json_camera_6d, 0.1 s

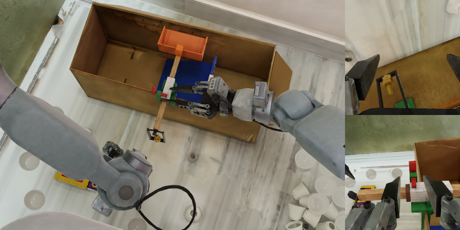R -1 -50 1007, -94 -14 31, 24 -91 34, 31. L -112 103 1038, -6 -8 99, -83 -55 -10, 83. Camera 1211, 0 -30 -95
{"right": {"position": [-0.001, -0.050, 1.007], "rotation": [-0.236, -0.399, -0.886, 0.245, -0.907, 0.343], "gripper": 0.031}, "left": {"position": [-0.112, 0.103, 1.038], "rotation": [-0.557, 0.830, 0.030, -0.828, -0.552, -0.097], "gripper": 0.083}}

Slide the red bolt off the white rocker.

{"right": {"position": [-0.030, -0.059, 1.013], "rotation": [-0.158, -0.374, -0.914, 0.258, -0.909, 0.328], "gripper": 0.032}, "left": {"position": [-0.148, 0.117, 1.043], "rotation": [-0.712, 0.690, -0.126, -0.680, -0.724, -0.118], "gripper": 0.084}}
